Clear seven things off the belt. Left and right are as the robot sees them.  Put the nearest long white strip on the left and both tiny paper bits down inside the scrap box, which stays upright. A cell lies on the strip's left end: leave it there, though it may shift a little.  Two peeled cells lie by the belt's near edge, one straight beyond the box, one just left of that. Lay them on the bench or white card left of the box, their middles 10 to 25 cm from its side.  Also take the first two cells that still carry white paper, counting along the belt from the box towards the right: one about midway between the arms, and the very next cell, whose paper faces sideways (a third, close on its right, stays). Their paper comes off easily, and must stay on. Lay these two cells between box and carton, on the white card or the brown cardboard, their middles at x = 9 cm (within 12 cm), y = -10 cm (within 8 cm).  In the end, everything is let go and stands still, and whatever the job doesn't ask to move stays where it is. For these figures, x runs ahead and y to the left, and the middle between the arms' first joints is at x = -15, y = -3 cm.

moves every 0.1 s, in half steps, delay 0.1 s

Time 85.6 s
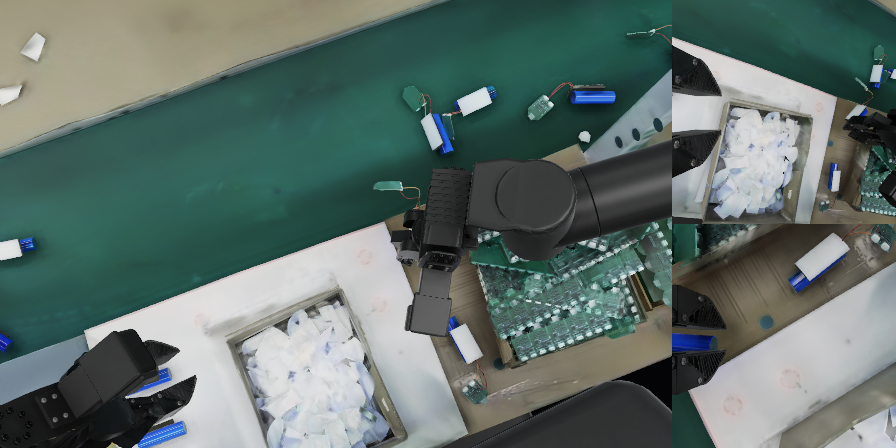C576 R532739292500600500401500517020e615647296 L459690254541587528556500417033e426651157

R538512456500490500490
R532518460500490500490
R518512472501494503490
R511516485
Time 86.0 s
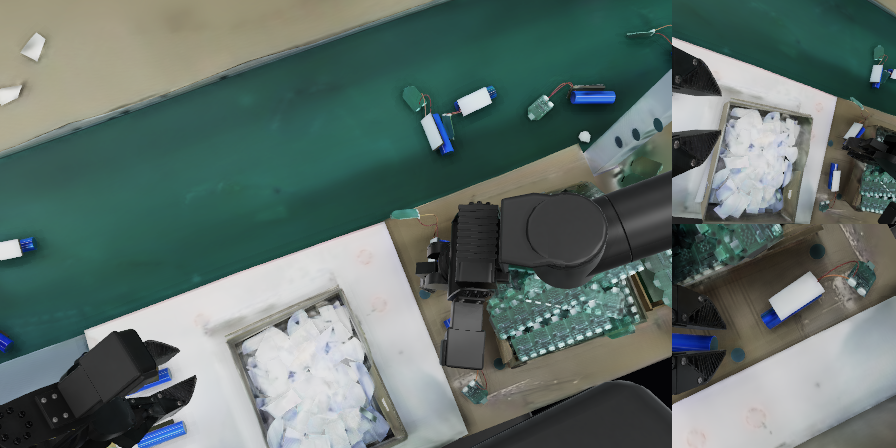C576 R539742284500600500401500510020e621647294 L459690254541587528556500417033e426651157

R506520489499498502490
R505520491
R501516498
R497514501
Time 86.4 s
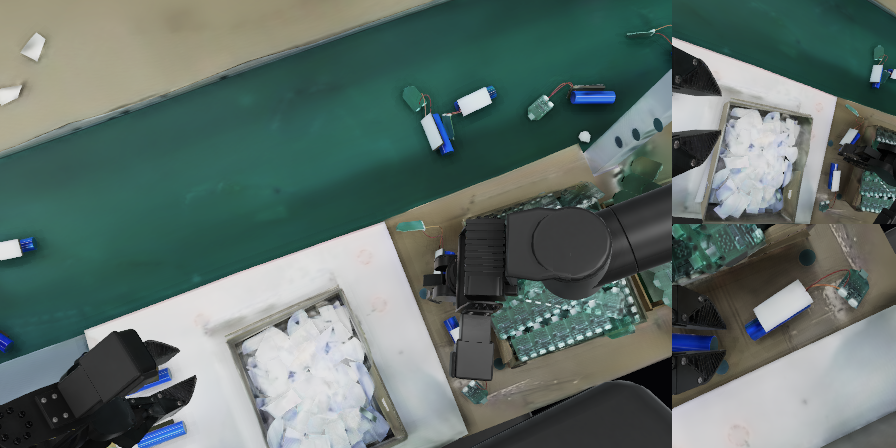C576 R542746281500600499400500509020e622649293 L459690254541587528556500417033e426651157

R495512503
R493508502
R493508502
R491508503
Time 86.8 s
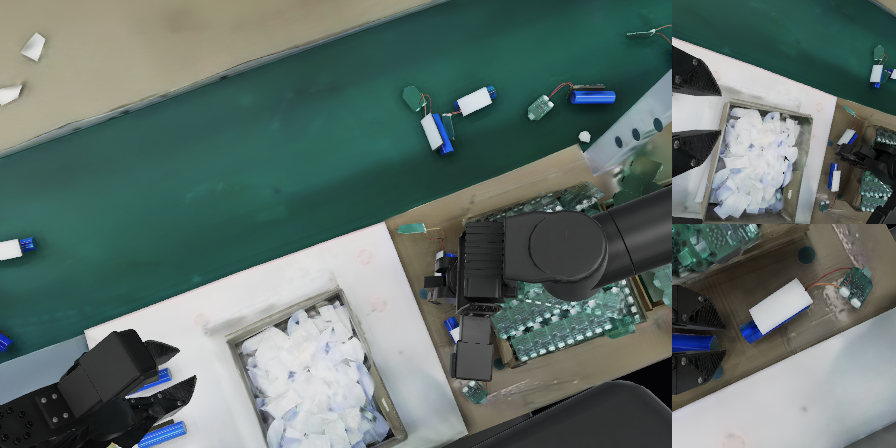C576 R542749281500600499400500509020e622650292 L459690254541587528556500417033e426651157

R493508502
R493502502502498501514e499510496
R493498502502498501510
R491498501501500503507
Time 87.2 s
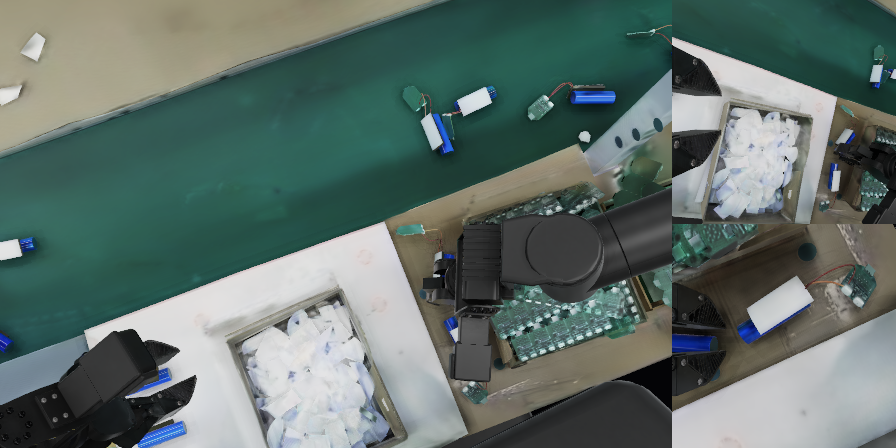C576 R542751281501600499400501509024e622651292 L459690254541587528556500417033e426651157

R492496506
R492496506
R492494506
R494496504
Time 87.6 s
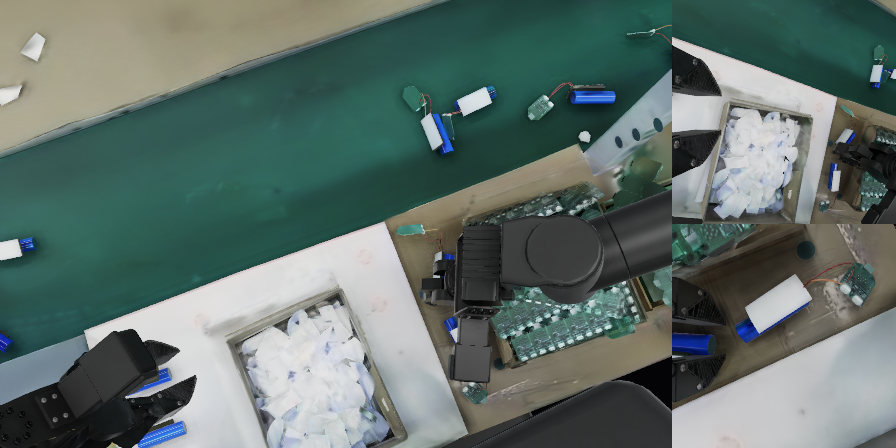C576 R542751281500600499400500509028e622652291 L459690254541587528556500417033e426651157

R495496503
R497498501
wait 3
R500478500
R500458500
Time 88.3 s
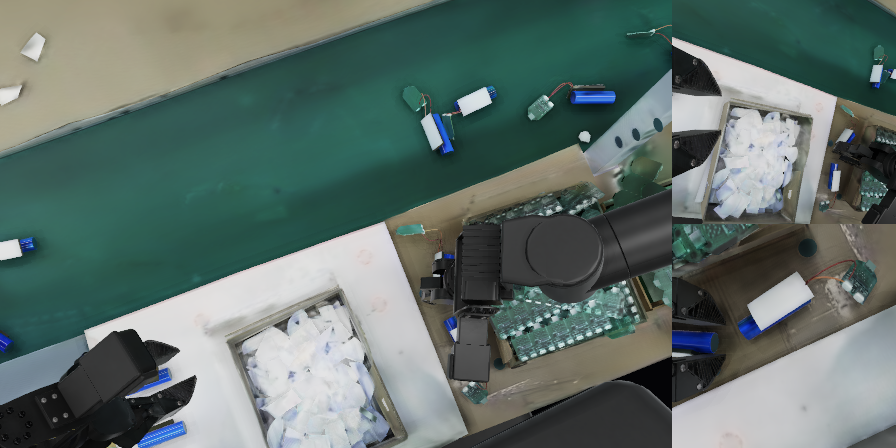C576 R541750281500600500400500509028e622651292 L459690254541587528556500417033e426651157

R496444513501504498500
R493440521501508496500
R484450543506518496500
R481466559506528494500
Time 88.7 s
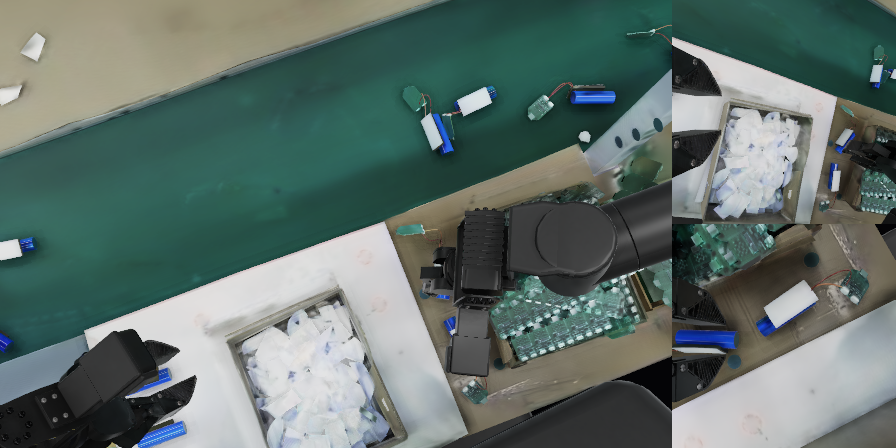C576 R540740284502600501401502514028e622648293 L459690254541587528556500417033e426651157

R476482566506530494500
R476490568507530492500
R476496566505530491495
R474498565505530491495
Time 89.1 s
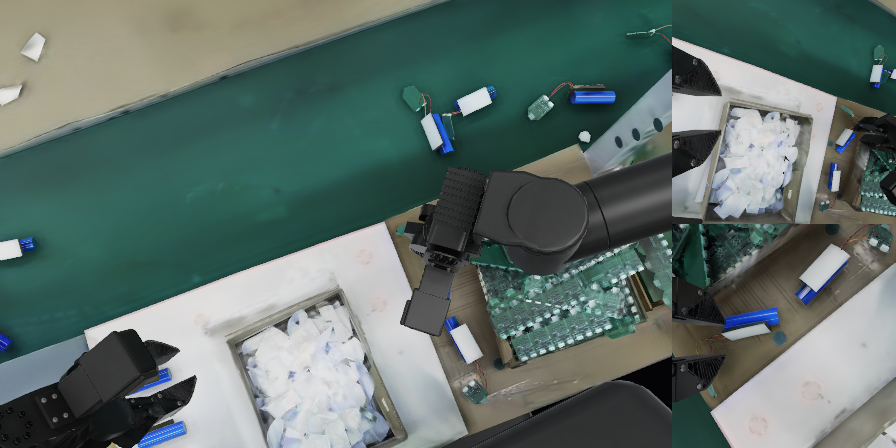C576 R536736297508600504406506535028e614648296 L459690254541587528556500417033e426651157

R484498568505530491494
R488498570505530491500
R498498571507530492500
R504498571507530492500
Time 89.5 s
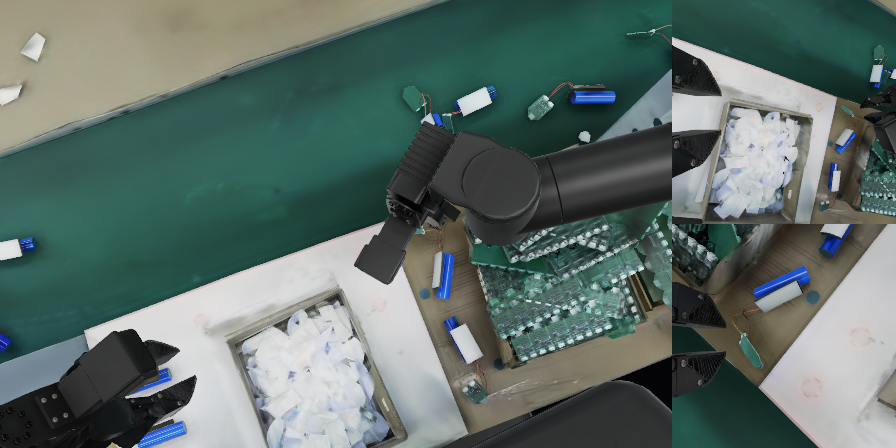C576 R533736312515599505417510555022e605649298 L459690254541587528556500417033e426651157

R518500567505530491495
R527498566505530491500
R538498559505532491495e487480508
R543498556505532491500e489478509
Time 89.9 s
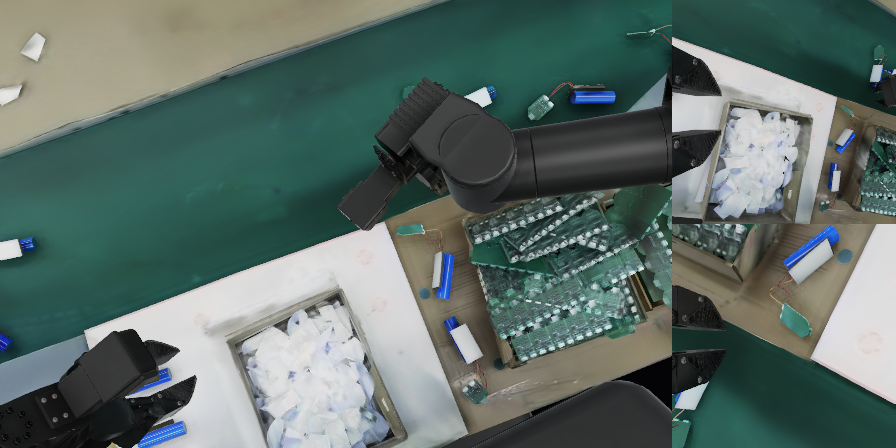C576 R537736325522597505432512572018e601648299 L459690254541587528556500417033e426651157

R552496555508530490500
R556498548508530490500
R558500542505530491495
R560500541505530491500
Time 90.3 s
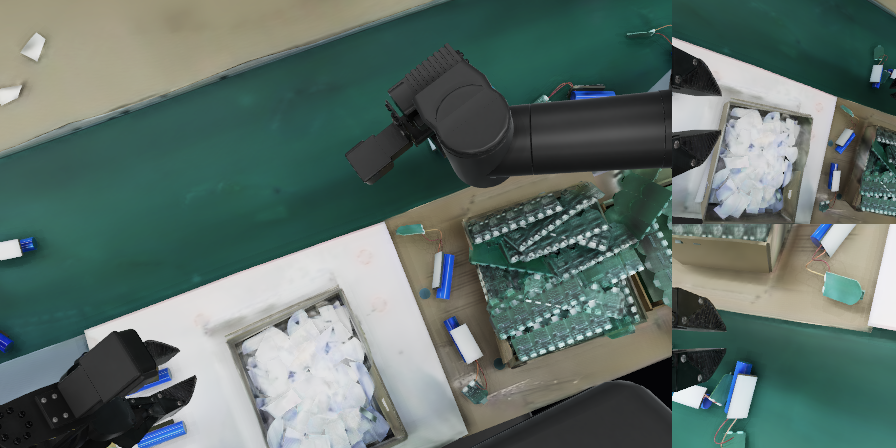C576 R547735335529595504450512586016e599645300 L459690254541587528556500417033e426651157

R565502538505532491495e499486504
R567504534505532491500e498484506
R569502535506530489500
R568506529506530489500
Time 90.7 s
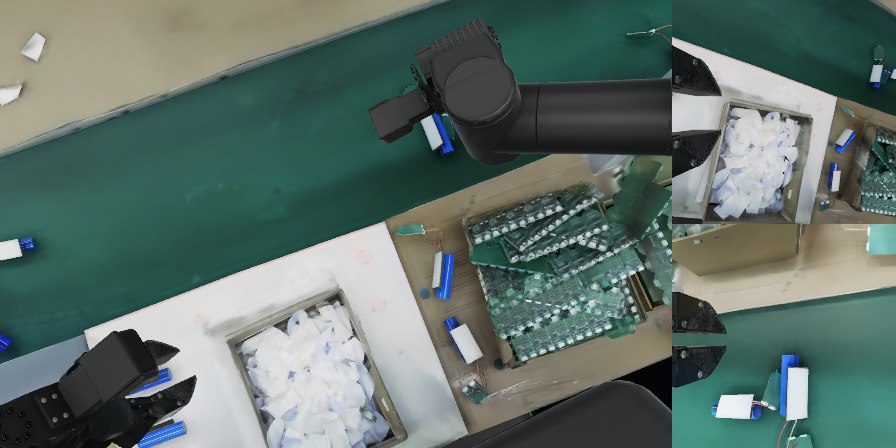C576 R560735343536593500471511595011e599644300 L459690254541587528556500417033e426651157

R569510520506530489500
R570514512505530491500
R572518507503530490500
R576518506503532490500
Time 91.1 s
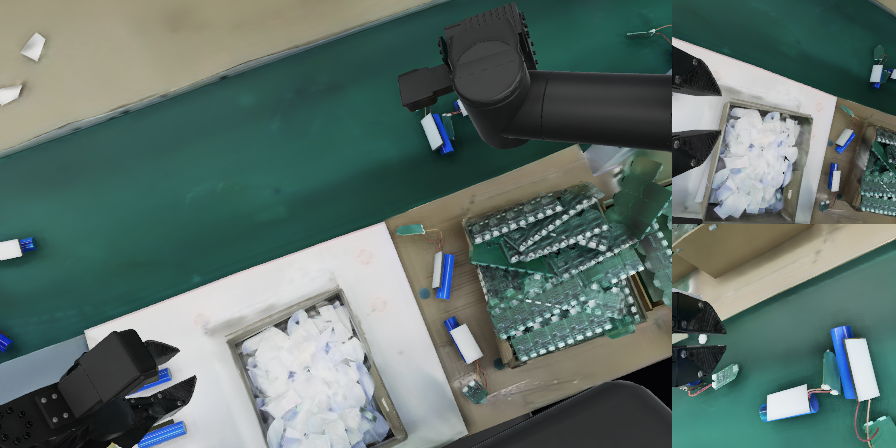C576 R573737348541591496493507599011e600645300 L459690254541587528556500417033e426651157

R575518503505532491500e501504498
R567516501504530493500e501504498
R545506504502518492500
R537508502502514494495
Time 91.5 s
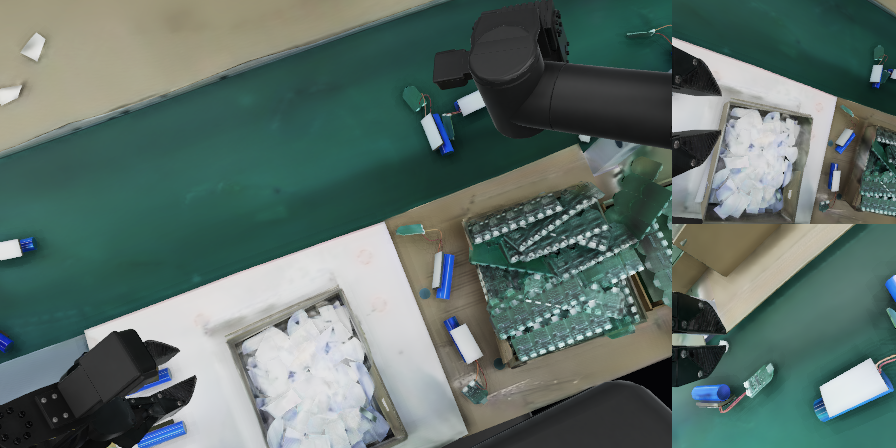C576 R586739349545589491513504599011e600646300 L459690254541587528556500417033e426651157

R535512497501514496495
R535512497501514496500
R524508497501510498500
R518506497501508498496
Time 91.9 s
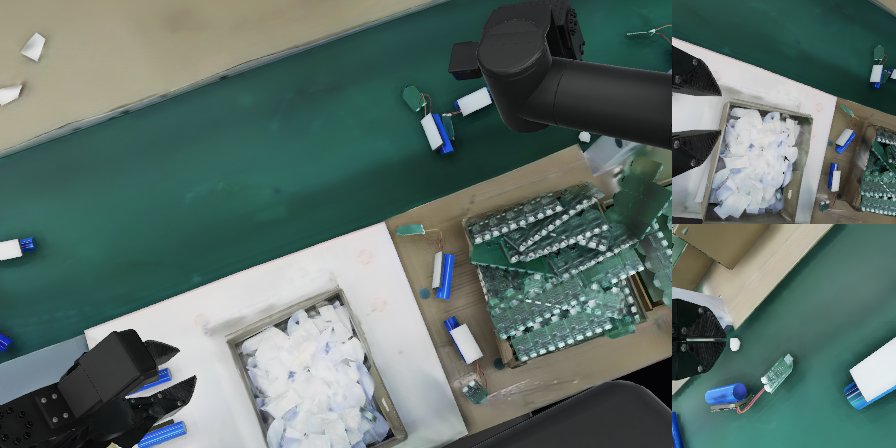C576 R592741349546588488522502597003e600647299 L459690254541587528556500417033e426651157

R520506498501508498500
R520506498499508497500
R516506497499506497500
R508506496
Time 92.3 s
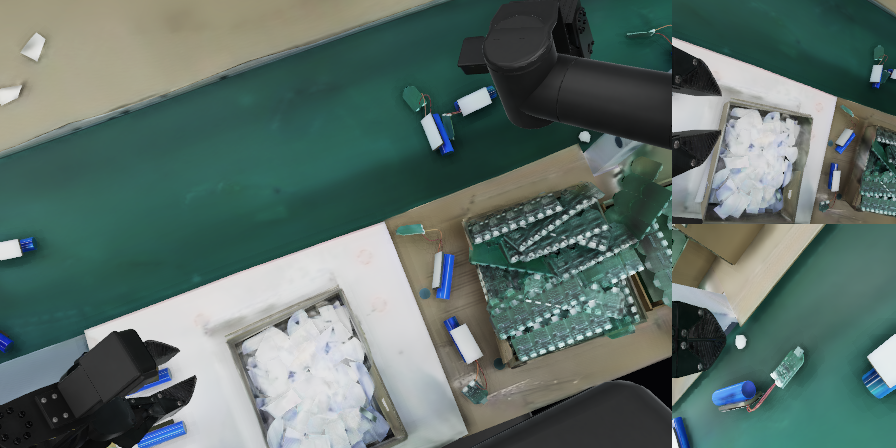C576 R596741350547587486527501596000e600648299 L459690254541587528556500417033e426651157

R510506495501504498500
R514506496501506498500
R516506497501506498500
R509506497
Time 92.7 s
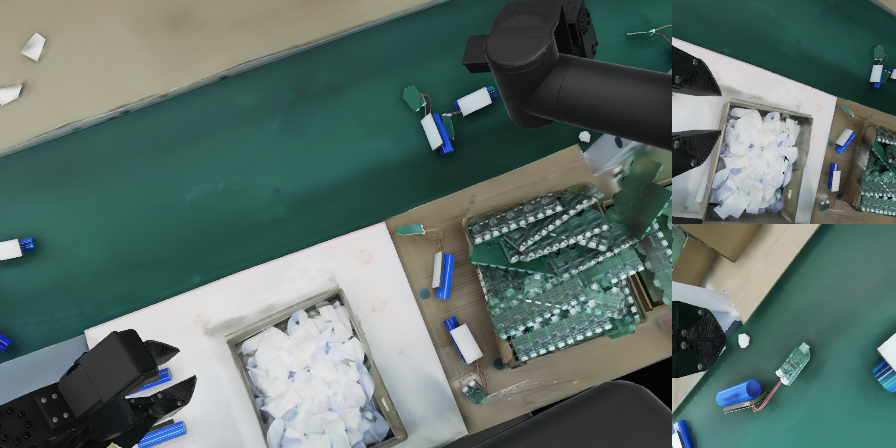C576 R598741350547587486530500595000e600649299 L459690254541587528556500417033e426651157

R503504497
R501504496
R501502496
R501502496
R501502496
R501502496
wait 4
R513522500
R521538501
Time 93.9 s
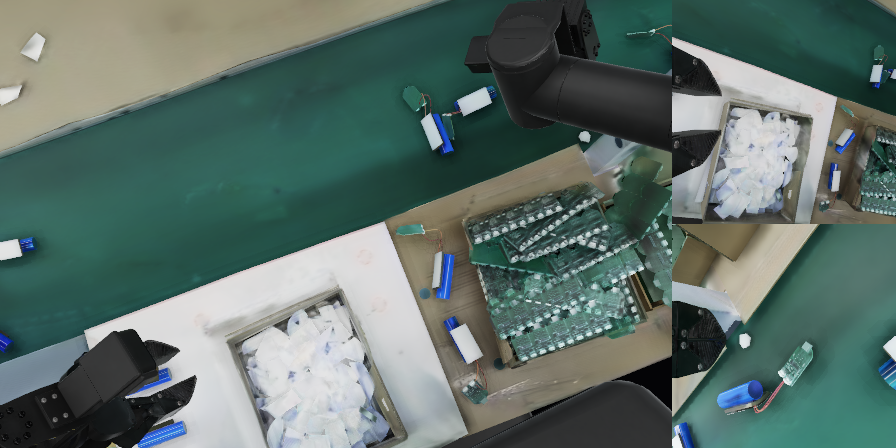C576 R599743350547587485531499595000e600650298 L459690254541587528556500417033e426651157

R520538498
R514532496
R509526497
R508522496
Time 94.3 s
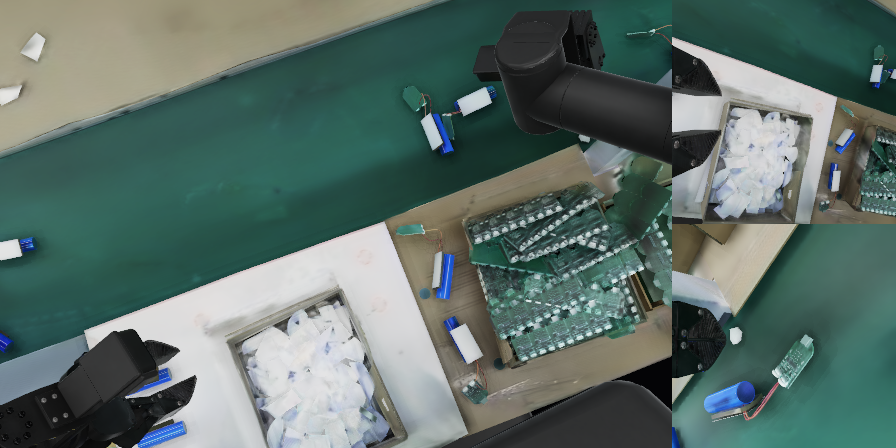C576 R603749349548587485531499595000e599653297 L459690254541587528556500417033e426651157

R505516497
R505512497
R504512499
R504512499
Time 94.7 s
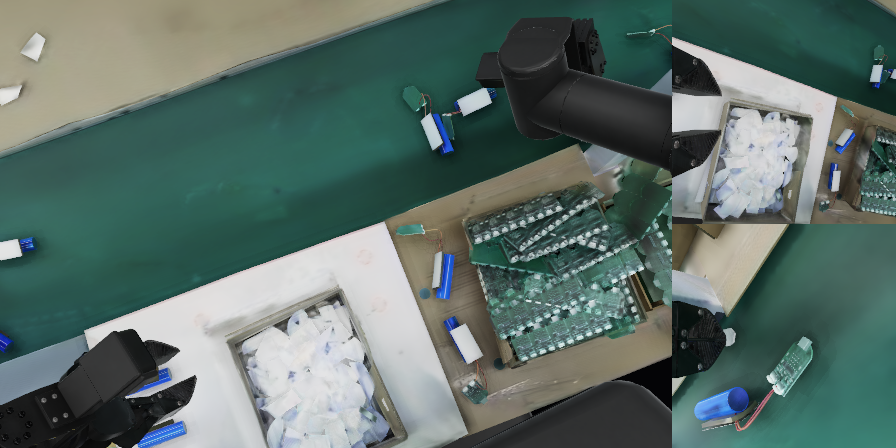C576 R604753349548587485531500595000e599655296 L459690254541587528556500417033e426651157

R503512499
R500508500
R500506500
R500506500
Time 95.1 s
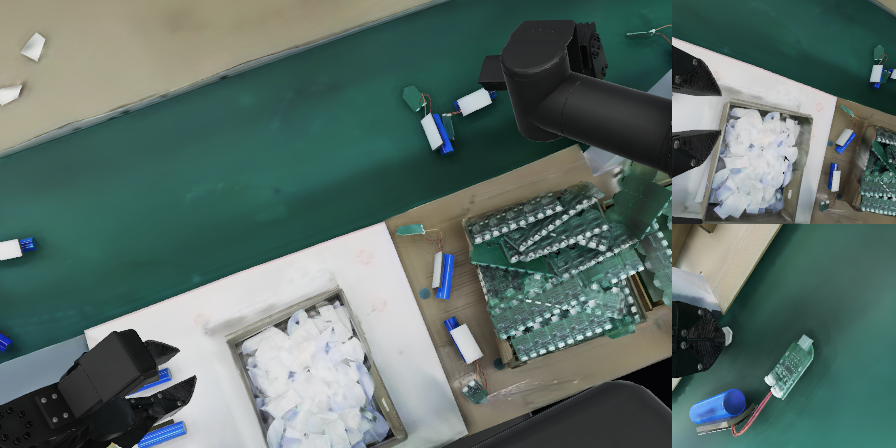C576 R606754348547587485531500595000e599656295 L459690254541587528556500417033e426651157

R500506500
R500504500
R498504499
R498504499
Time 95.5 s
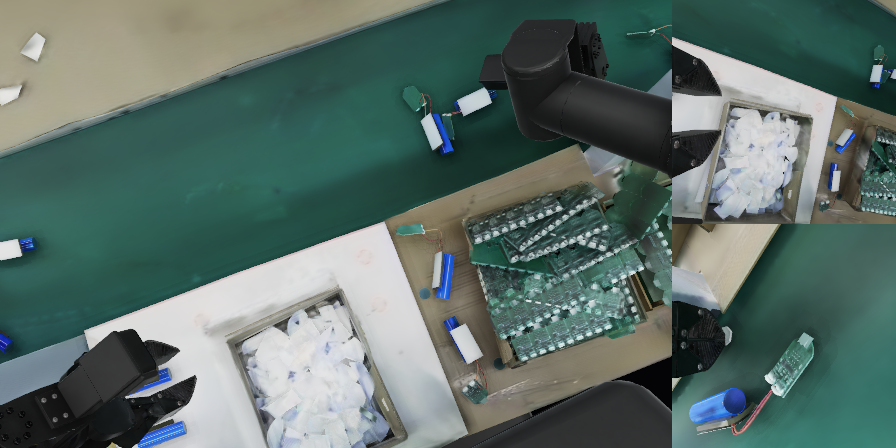C576 R606754348547587485532499595000e599657295 L459690254541587528556500417033e426651157

R498504499
R498504499
R498504499
R498504499
R498504499
R498504499
R498504499
R498504499
R498504499
R492504506
R483504513
R475504517
R474504517
R473504510
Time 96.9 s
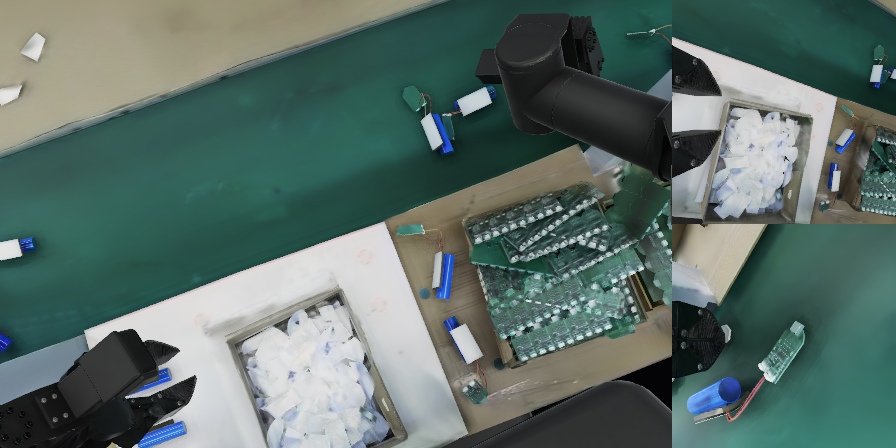C576 R604754351548586485532499595000e594657295 L459690254541587528556500417033e426651157

R480504504
R480504504
R479504506
R477504507
